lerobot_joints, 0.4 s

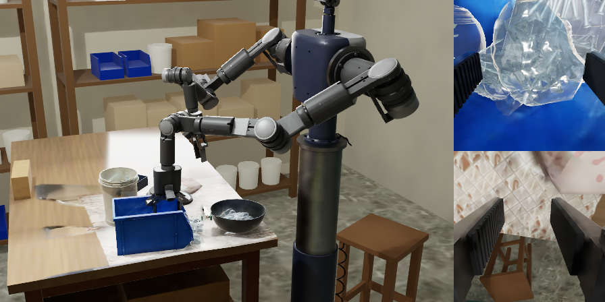R joints -42 74 53 -95 52 128 39, 403 -229 154, -15 -1 -99, 18 -98 -2, 38. L joints -145 -110 146 -36 -35 82 -137, 616 75 61, 3 -4 -100, 100 0 3, 75. Camera 973 1687 908, -31 -89 -34, -94 33 0
{"right_j1.pos": -42.0, "right_j2.pos": 73.6, "right_j3.pos": 53.0, "right_j4.pos": -94.6, "right_j5.pos": 52.0, "right_j6.pos": 128.4, "right_j7.pos": 38.6, "right_grip.pos": 51, "left_j1.pos": -144.9, "left_j2.pos": -109.7, "left_j3.pos": 146.5, "left_j4.pos": -35.8, "left_j5.pos": -35.5, "left_j6.pos": 81.9, "left_j7.pos": -136.7, "left_grip.pos": 100}

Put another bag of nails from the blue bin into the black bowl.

{"right_j1.pos": -42.0, "right_j2.pos": 73.6, "right_j3.pos": 53.0, "right_j4.pos": -94.6, "right_j5.pos": 52.0, "right_j6.pos": 128.4, "right_j7.pos": 38.6, "right_grip.pos": 53, "left_j1.pos": -144.6, "left_j2.pos": -110.2, "left_j3.pos": 146.5, "left_j4.pos": -34.1, "left_j5.pos": -35.2, "left_j6.pos": 80.7, "left_j7.pos": -136.3, "left_grip.pos": 95}
